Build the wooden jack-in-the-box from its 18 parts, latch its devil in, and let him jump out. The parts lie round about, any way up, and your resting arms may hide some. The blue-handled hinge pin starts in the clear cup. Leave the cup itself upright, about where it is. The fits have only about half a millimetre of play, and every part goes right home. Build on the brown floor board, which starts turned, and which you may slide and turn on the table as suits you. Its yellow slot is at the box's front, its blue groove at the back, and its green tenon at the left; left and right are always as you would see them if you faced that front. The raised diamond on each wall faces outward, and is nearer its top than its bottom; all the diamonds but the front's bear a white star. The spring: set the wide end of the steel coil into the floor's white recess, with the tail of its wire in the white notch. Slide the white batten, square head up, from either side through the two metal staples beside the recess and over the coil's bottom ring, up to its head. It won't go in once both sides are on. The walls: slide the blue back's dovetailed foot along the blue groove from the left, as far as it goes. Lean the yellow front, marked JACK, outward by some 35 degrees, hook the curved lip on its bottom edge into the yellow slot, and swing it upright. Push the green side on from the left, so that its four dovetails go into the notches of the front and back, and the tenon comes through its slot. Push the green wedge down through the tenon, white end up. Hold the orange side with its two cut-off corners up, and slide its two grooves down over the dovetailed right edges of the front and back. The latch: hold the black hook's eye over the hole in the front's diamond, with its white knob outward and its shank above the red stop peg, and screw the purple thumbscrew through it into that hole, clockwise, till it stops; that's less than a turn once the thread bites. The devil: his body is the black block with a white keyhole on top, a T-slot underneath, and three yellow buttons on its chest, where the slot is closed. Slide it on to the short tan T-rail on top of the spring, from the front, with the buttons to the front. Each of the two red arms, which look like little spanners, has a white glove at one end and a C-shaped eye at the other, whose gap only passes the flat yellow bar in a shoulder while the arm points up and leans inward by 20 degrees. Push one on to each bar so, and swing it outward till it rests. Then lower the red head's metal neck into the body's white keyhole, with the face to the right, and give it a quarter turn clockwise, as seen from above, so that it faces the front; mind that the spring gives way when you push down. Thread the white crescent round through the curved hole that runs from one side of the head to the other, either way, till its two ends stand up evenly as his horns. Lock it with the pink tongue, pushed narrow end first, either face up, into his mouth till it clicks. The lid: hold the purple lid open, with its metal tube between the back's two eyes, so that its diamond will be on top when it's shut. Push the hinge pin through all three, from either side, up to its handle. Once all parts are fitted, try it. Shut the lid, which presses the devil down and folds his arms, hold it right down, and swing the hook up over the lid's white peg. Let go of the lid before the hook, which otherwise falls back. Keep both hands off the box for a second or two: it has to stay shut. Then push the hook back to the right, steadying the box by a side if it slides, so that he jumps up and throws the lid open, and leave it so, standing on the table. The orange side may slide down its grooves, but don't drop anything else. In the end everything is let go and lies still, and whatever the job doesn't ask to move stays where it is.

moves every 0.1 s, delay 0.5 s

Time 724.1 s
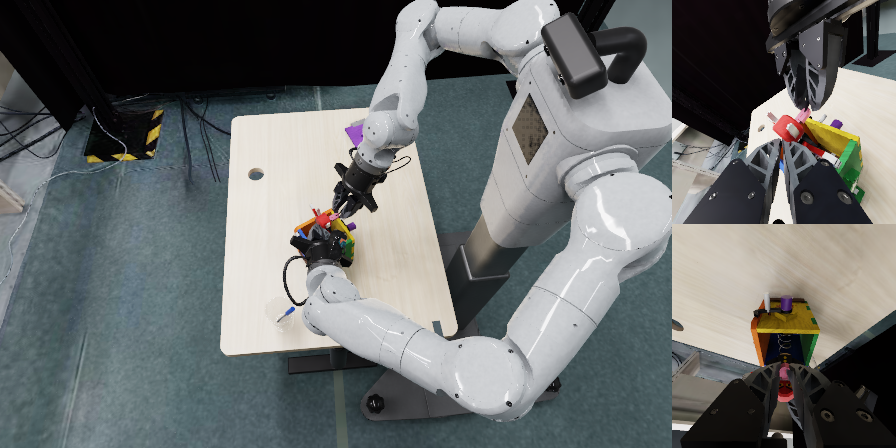C560 R497722382459587474554501416013e549662474 L486722376489542590584552486000e552659276

R497498500 L503500501
R497498500 L503500501
R497498500 L503500501
R497498500 L503500502
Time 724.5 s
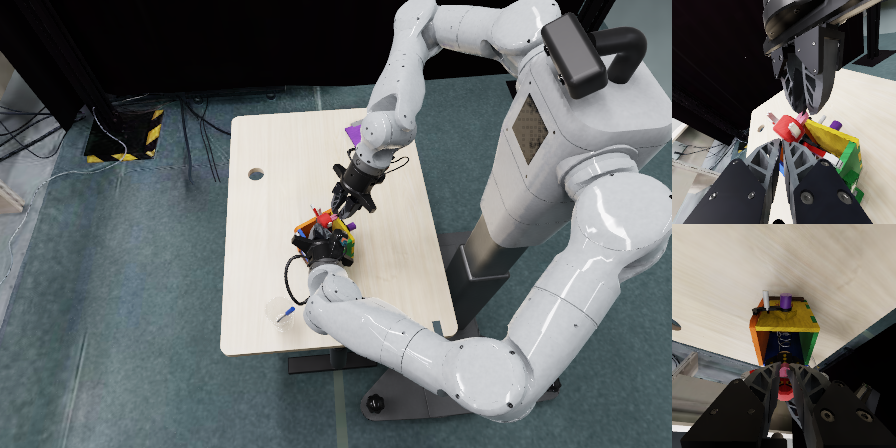C560 R496722381459587474554500416013e548661474 L487722376489542590584552486000e552659275

R497498501 L502500502
R497498501 L502500501
R497498500 L502500501
R497498500 L502500502
R497498500 L502500502
R497498500 L502500501
R497498500 L502500501
R497498500 L502500501
R497498500 L502500502
R497498500 L502500502
R497498500 L502500501
R498499500 L501500501
R500500500500500500490 L500500500
R500500500500500500514
R499499500500500500509
R499499500500500500506
L498499499
L498499499
L498499499
